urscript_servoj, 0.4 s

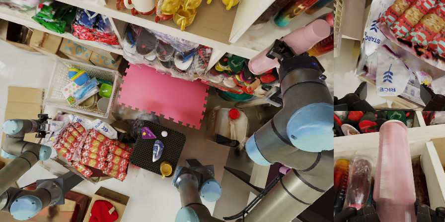R joints 64 -97 64 -112 -92 3, 557 -601 721, 72 -37 -59, 47 88 2, 51. L joints 73 -76 137 -153 -90 -98, 412 487 -37, 0 0 -100, -99 15 0, 87. Camera 372 -231 1202, 6 -4 -100, -8 -100 4
servoj([1.1237, -1.6877, 1.1122, -1.9481, -1.5986, 0.0540]) # right
rq_move(105) # right
servoj([1.2716, -1.3196, 2.3982, -2.6638, -1.5691, -1.7072]) # left
rq_move(2) # left

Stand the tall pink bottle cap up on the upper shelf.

servoj([1.0832, -1.6229, 1.0232, -1.9364, -1.5397, -0.0215]) # right
rq_move(222) # right
rq_move(0) # left
